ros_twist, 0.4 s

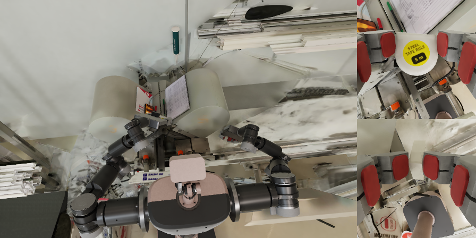R 476 -320 133, 38 9 -92, -42 -87 -26, 16. L 550 78 335, 57 -30 -77, -47 -88 -1, 57. Camera -197 33 1428, 56 -3 -83, -10 -99 -3

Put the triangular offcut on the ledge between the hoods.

right_twist: {linear: {x: -0.002, y: 0.000, z: -0.001}, angular: {x: -0.04, y: -0.02, z: 0.14}}
right_gripper: {position: 0.016}
left_twist: {linear: {x: -0.029, y: -0.040, z: -0.038}, angular: {x: -0.03, y: -0.01, z: -0.09}}
left_gripper: {position: 0.056}
